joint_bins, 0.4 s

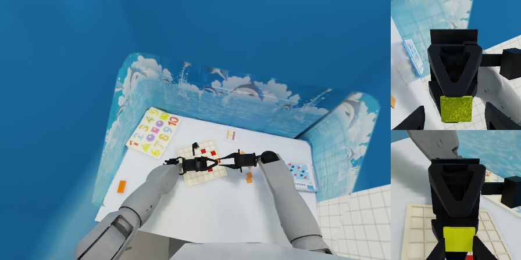R joints 3 -9 5 75 7 37 81, 437 -57 133, 2 98 -21, 94 5 33, 23. L joints 12 18 -43 -55 59 28 76, 436 -35 130, 0 -98 21, -33 20 92, 52. Torso joints -111. Base. Head 0 60. Camera 162 59 913, 50 0 -87, -2 -100 -1

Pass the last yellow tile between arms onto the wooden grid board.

128 128 128 128 128 128 128 57 128 128 128 128 128 128 128 148 128 128 128 128 128 128
